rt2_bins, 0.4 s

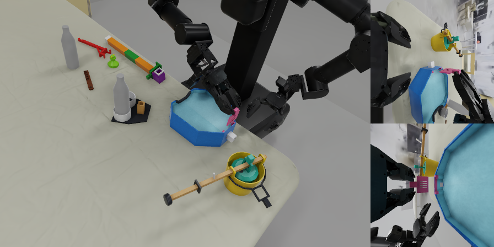R 293 310 186, -10 85 -52, -99 -12 0, 22. L 168 358 63, 82 0 -57, 0 -100 0, 81. Camera 989 687 865, -52 -46 -72, -75 65 13

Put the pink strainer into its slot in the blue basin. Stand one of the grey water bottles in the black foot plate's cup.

0 128 129 119 128 128 128 255 128 128 128 128 128 128 6
